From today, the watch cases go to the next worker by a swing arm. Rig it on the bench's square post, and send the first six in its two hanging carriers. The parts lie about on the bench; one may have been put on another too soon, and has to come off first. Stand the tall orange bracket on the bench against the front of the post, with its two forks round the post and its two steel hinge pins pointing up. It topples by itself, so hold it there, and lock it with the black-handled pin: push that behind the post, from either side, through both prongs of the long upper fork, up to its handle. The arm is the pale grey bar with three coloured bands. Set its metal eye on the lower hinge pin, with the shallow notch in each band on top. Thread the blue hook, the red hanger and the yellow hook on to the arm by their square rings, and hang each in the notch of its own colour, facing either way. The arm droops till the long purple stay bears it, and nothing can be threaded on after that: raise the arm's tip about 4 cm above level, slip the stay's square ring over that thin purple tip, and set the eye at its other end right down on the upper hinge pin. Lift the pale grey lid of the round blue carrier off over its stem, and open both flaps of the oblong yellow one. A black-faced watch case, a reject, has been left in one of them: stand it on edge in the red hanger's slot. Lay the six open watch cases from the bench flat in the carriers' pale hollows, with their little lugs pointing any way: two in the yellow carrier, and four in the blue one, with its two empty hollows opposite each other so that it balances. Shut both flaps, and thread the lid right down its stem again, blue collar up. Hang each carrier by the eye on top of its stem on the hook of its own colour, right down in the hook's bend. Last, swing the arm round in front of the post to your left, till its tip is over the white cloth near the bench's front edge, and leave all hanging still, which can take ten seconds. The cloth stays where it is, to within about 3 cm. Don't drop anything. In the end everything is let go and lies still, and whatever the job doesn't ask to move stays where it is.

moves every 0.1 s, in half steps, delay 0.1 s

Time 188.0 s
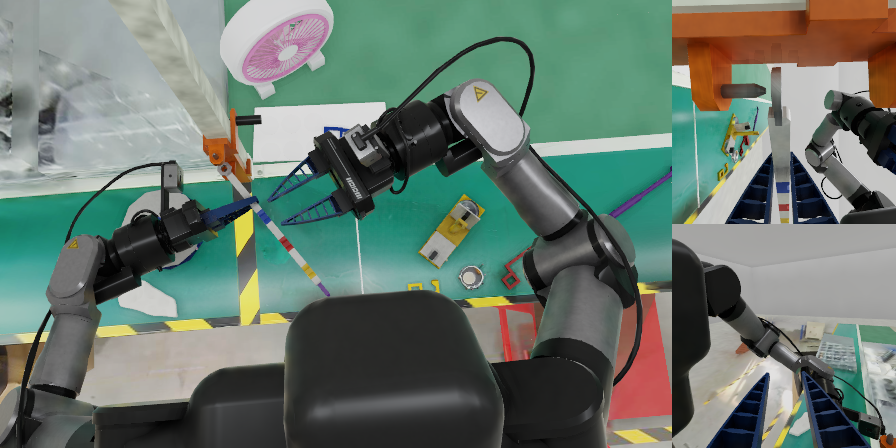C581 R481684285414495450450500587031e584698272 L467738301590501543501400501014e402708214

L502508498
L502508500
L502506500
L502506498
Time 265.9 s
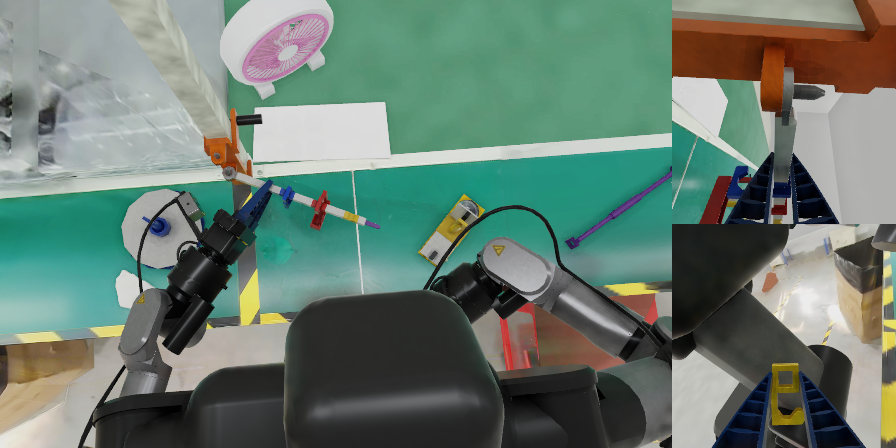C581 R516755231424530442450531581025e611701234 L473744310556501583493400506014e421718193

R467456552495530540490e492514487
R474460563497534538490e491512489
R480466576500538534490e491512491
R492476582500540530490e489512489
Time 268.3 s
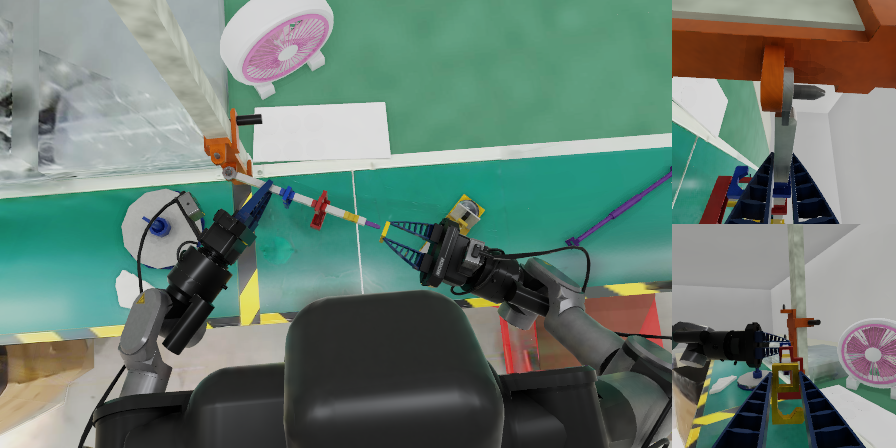C581 R522744288409476534535502594025e604709227 L473744310556501583493400506014e421718193

R492500503
R492500503
R494500501
R494500501
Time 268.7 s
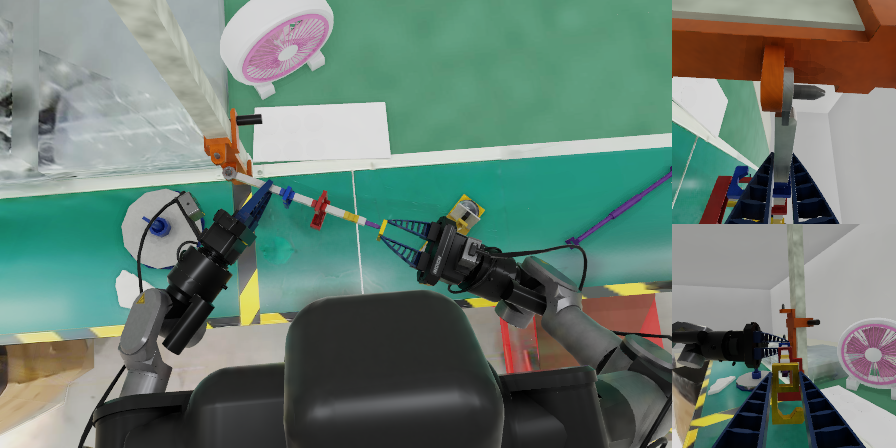C581 R521744289409476535535502594025e604709228 L473744310556501583493400506014e421718193

R492502501
R492500503
R492500503
R492500501
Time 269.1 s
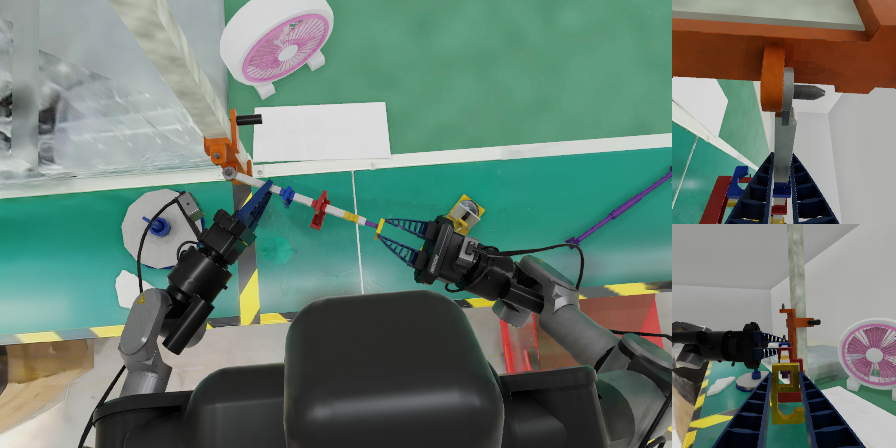C581 R520744290409476535535502594025e603710228 L473744310556501583493400506014e421718193

R494500499
R494500501
R492500503
R492500503
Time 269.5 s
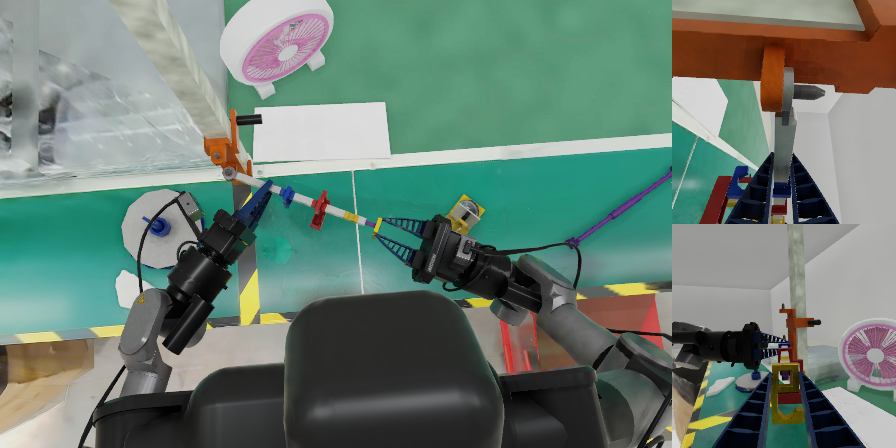C581 R518744290409476535535502594025e603710228 L473744310556501583493400506014e421718193

R492500501
R492500501
R490500501
R490500501
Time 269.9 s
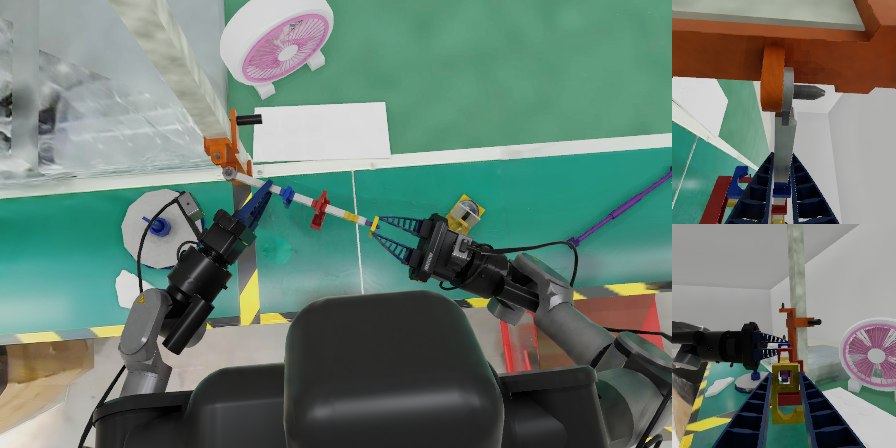C581 R517744290409476535535502594025e602711229 L473744310556501583493400506014e421718193

R492498501
R492498503
R492500503
R492500501
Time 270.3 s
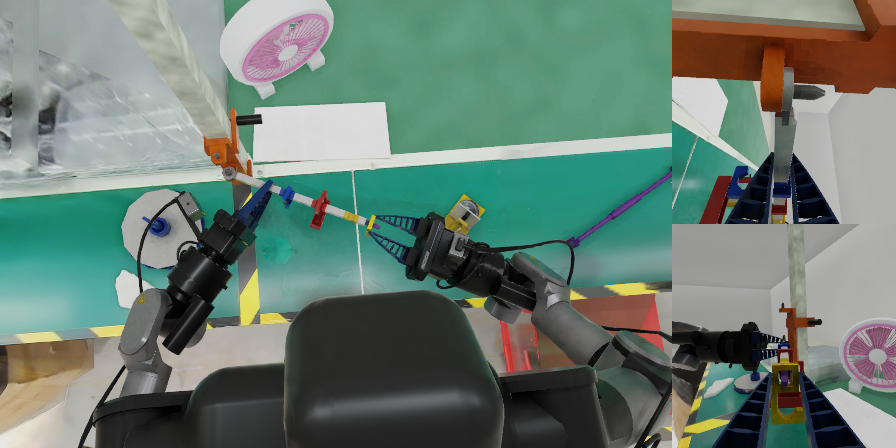C581 R516744291409476535535502594025e602711229 L473744310556501583493400506014e421718193

R492502501
R492500501
R494500501
R494500501
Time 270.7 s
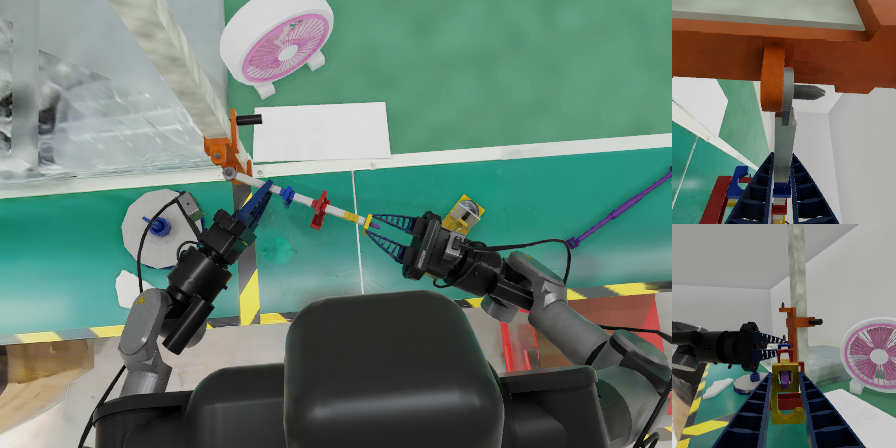C581 R515744291409476535535502594025e601711229 L473744310556501583493400506014e421718193

R492500501
R492500501
R492500501
R494500501
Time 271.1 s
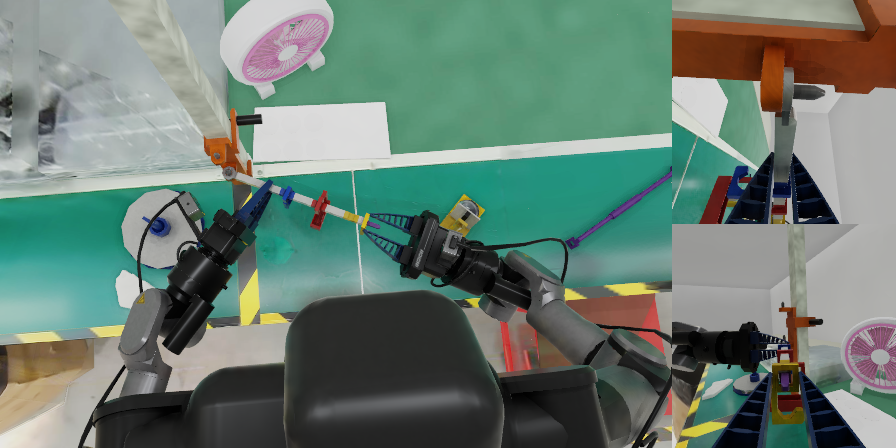C581 R513744292409476535535502594025e600712230 L473744310556501583493400506014e421718193

R494500501
R494502501
R492500501
R492500503
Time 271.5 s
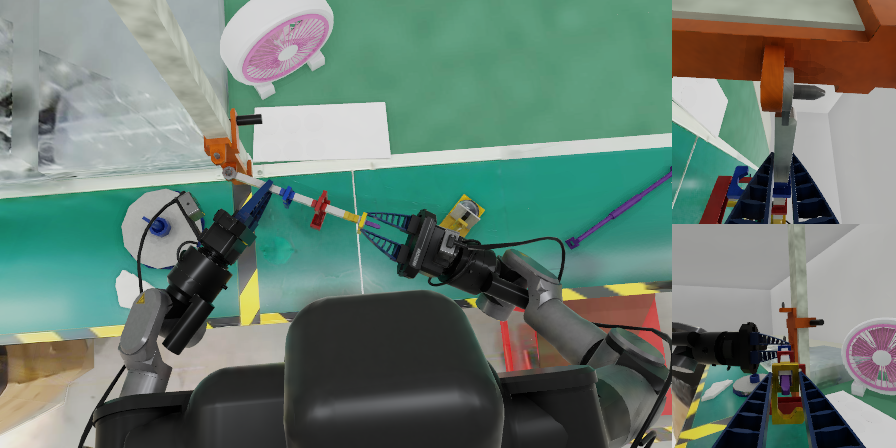C581 R512744292409476535535502594025e600712230 L473744310556501583493400506014e421718193

R494500501
R494500501
R492502501
R492502503
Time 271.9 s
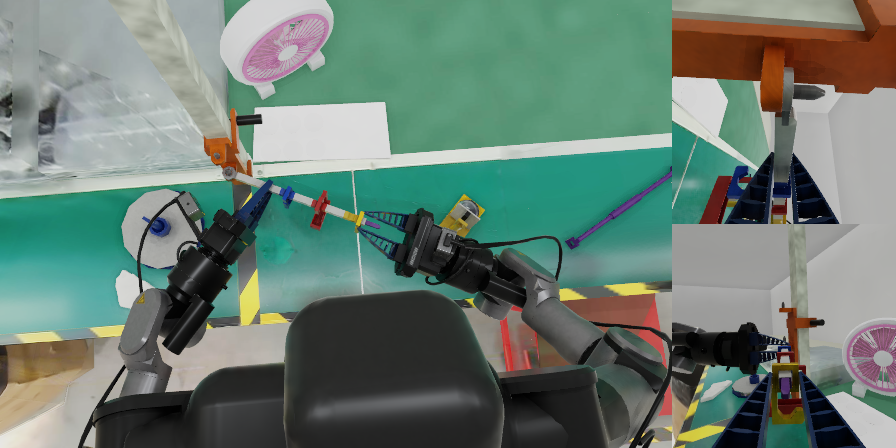C581 R511744293409476535535502594025e599712230 L473744310556501583493400506014e421718193

R492502501
R494500501
R494500501
R494500501
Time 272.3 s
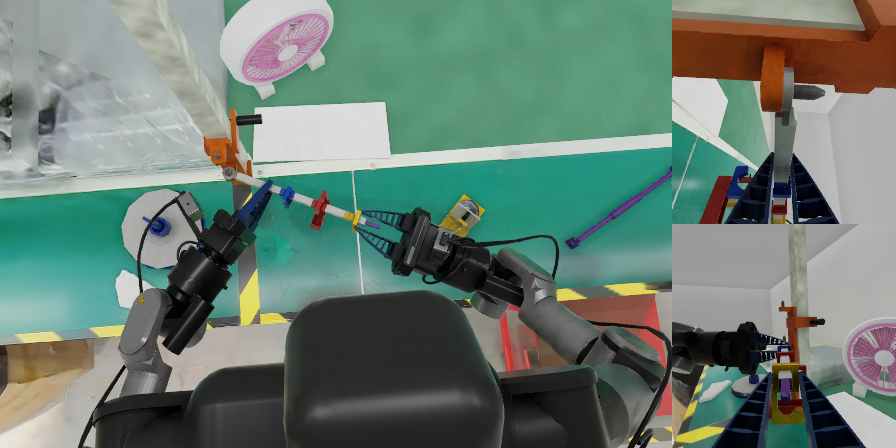C581 R510744293409476535535502594025e599713231 L473744310556501583493400506014e421718193

R492500501
R492502501
R492500503
R492500503
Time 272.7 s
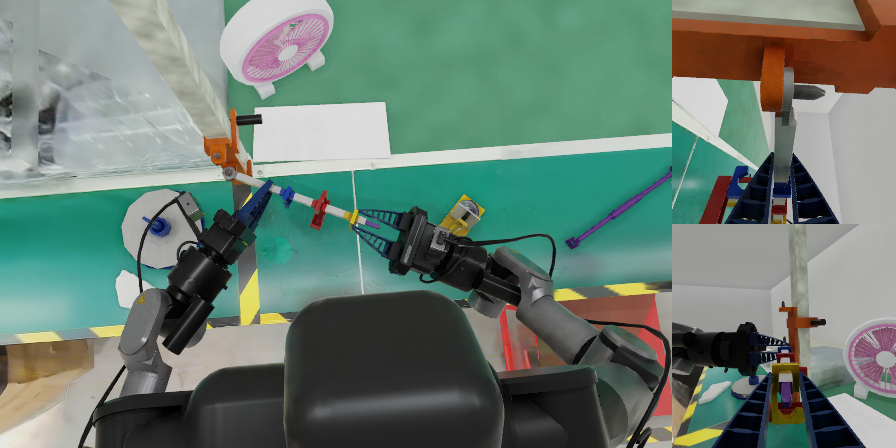C581 R508744294409476535535502594025e598713231 L473744310556501583493400506014e421718193

R494500501
hold
hold
hold
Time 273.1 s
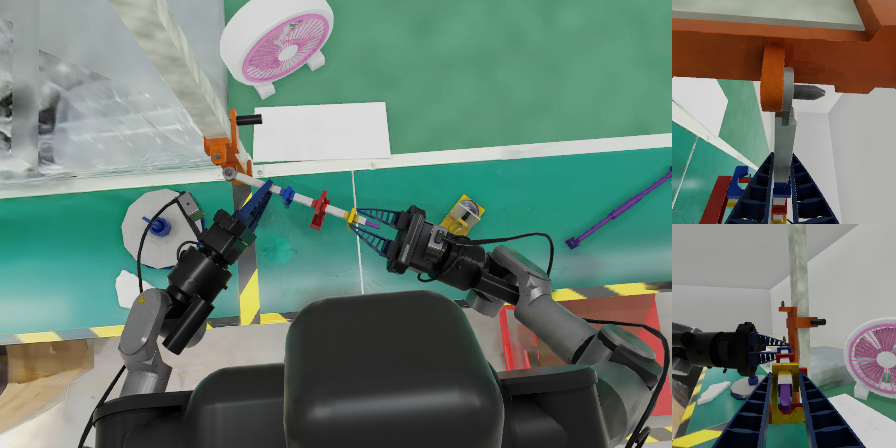C581 R508744294409476535535502594025e598713231 L473744310556501583493400506014e421718193

hold
R500502500
R500504500
R500504500500500500520
R500502500500500500520
R502502500500500500516
hold
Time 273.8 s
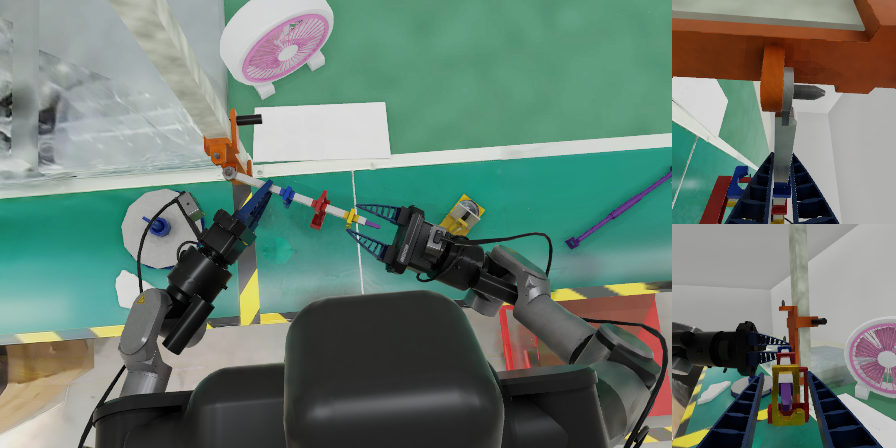C581 R507744294409476534535502594043e597714231 L473744310556501583493400506014e421718193

hold
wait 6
R519504492e508494497
R553512479e520488488
R565518478e522486485
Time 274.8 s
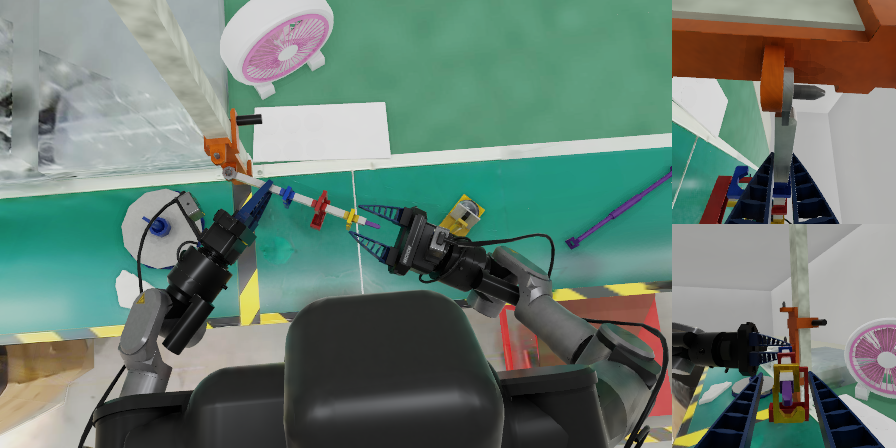C581 R510744293409475534534502594044e598713231 L473744310556501583493400506014e421718193

R538514489e513492490
R512502500
hold
hold
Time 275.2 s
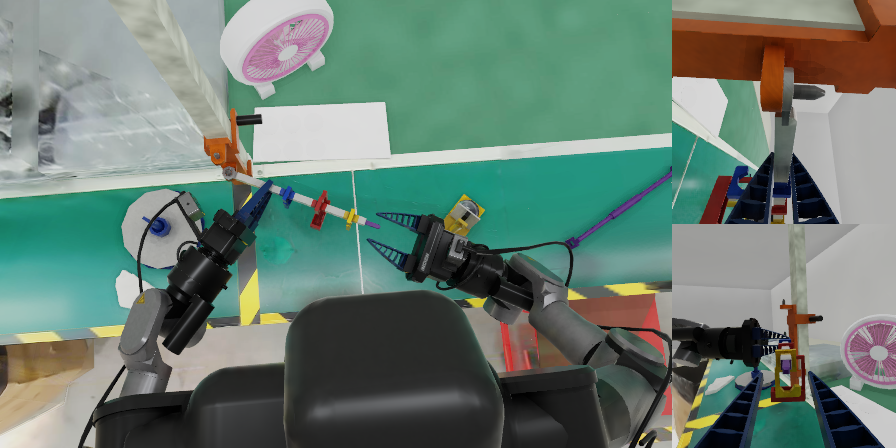C581 R516746290409476534535502594044e600712229 L473744310556501583493400506014e421718193

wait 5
R513506494502504496500e509494491
R547514478507512489500e527482465
R582524456510522481500e542466439
R600524442513526477500e550454426
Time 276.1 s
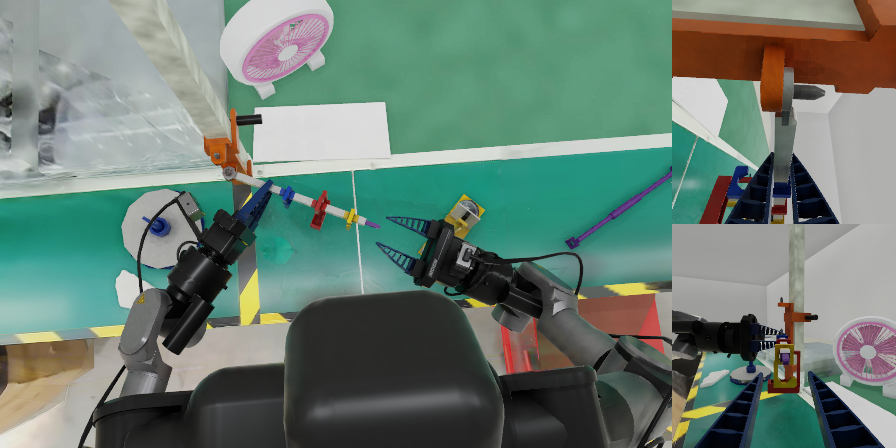C581 R523747288410479539541496591044e604709226 L473744310556501583493400506014e421718193

R590520439509522477500e543452433
R560510457506514483500e528464455
R525504481501504492500e510484481
R504500497
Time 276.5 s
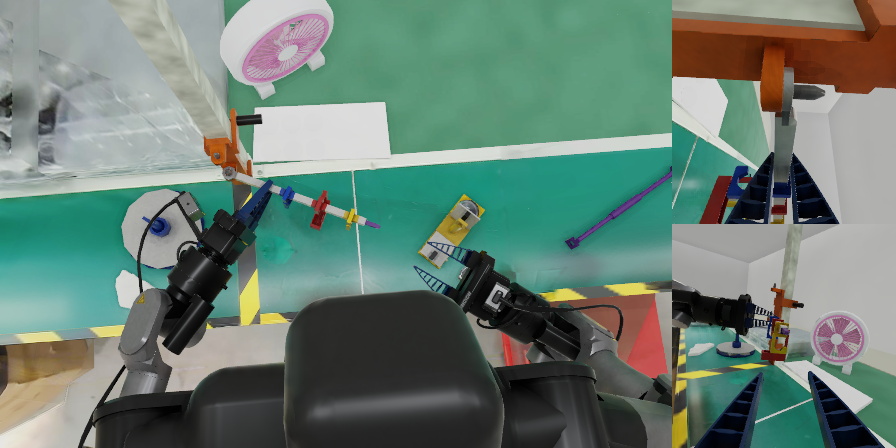C581 R538751279414488549551483584044e611702214 L473744310556501583493400506014e421718193

hold
hold
hold
R528522506506504487500e504494497
R608570522517514448500e517474490
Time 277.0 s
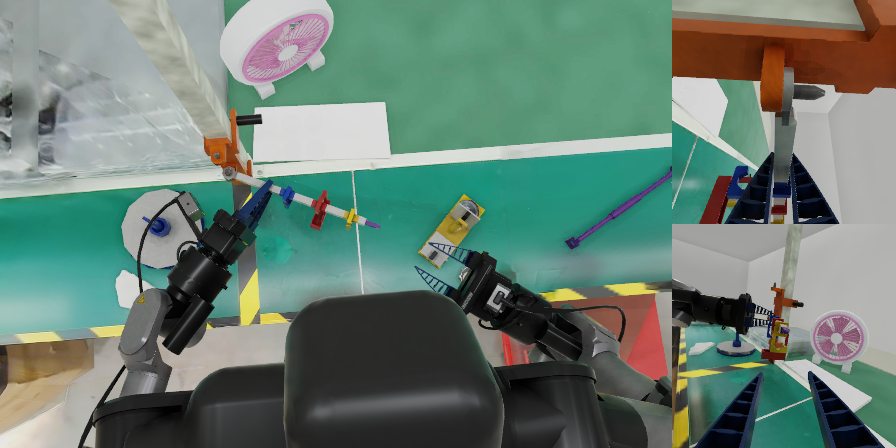C581 R539751279414489550551482584044e612700214 L473744310556501583493400506014e421718193

R717612538528522403500e537448482
R808612537532522373500e545428481
R703558520516512421500e528454489
R706526510513508427500e523454495
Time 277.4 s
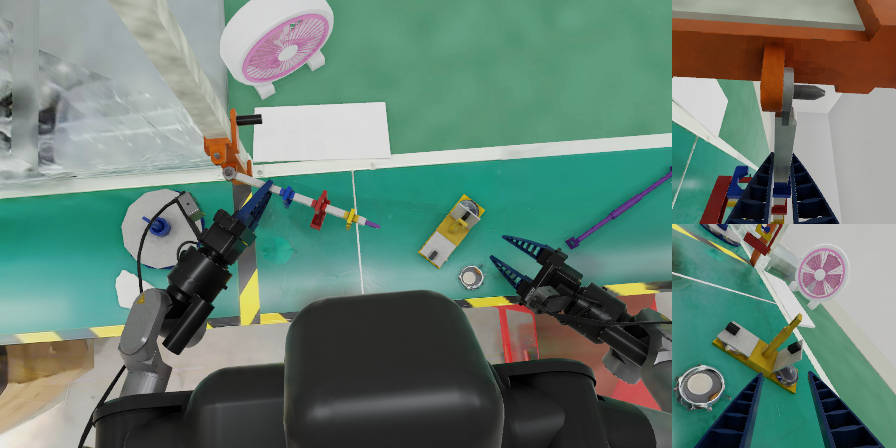C581 R581770285428532562533438571044e618691211 L473744310556501583493400506014e421718193

R745514507518504409500e525448495
R717500503510504425500e520454499
R587492499504502470500e508482499
R518498498
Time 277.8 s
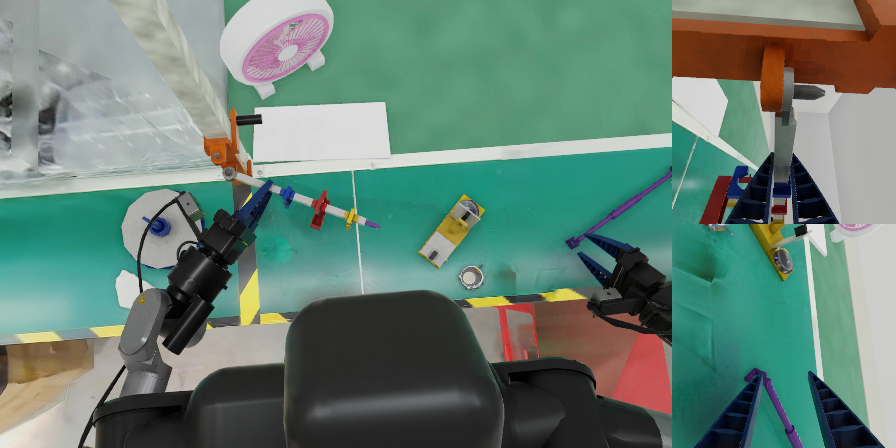C581 R620773286452556567499423564044e622683210 L473744310556501583493400506014e421718193

hold
hold
hold
R530512514502498486500e502504514
R601530549504498450500e505506543
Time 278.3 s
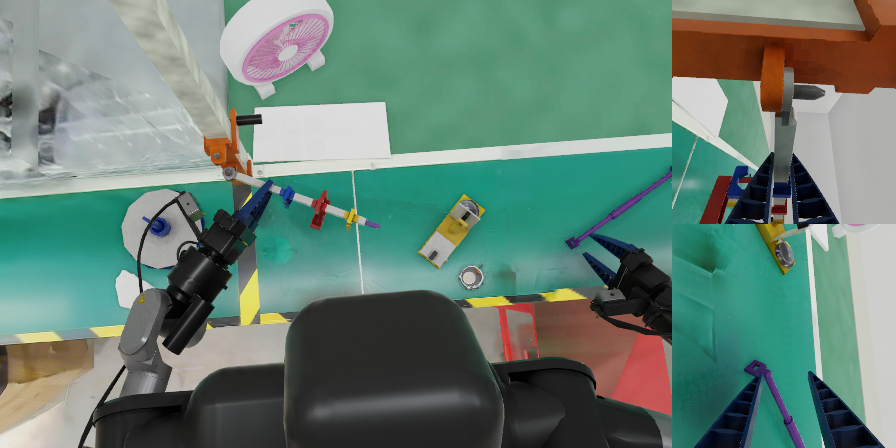C581 R622773286454558567497423564044e622682211 L473744310556501583493400506014e421718193

R657528578506498424500e506504561
R634506570506498438500e503502555
R562496534504500472500e501500526
R513500508
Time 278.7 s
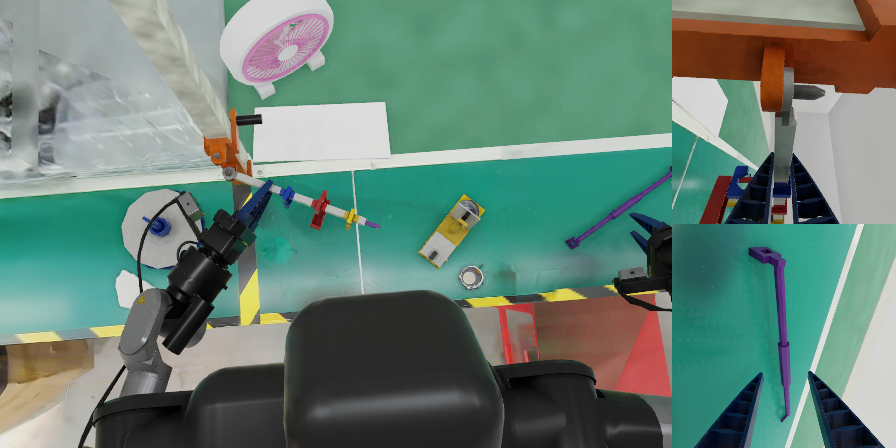C581 R648777298480569569464429561044e622683220 L473744310556501583493400506014e421718193

hold
hold
hold
R497508508500498500485
